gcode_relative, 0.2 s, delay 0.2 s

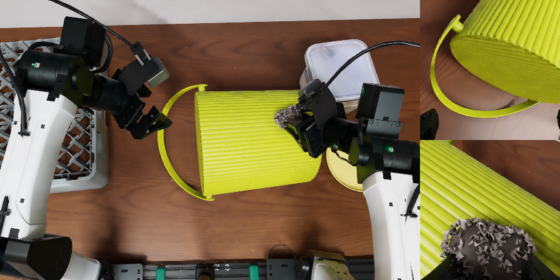R 318 -201 252, 54 51 -67, 63 -77 -8, 44. L 337 86 289, 11 -60 -79, -84 -48 25, 91. Camera 66 -15 885, 32 -1 -95, -3 -100 0

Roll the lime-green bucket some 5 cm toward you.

T1 G91 G1 X2.0 Y-28.2 Z-1.2 A0.4 B-0.1 C-2.6 S36.9
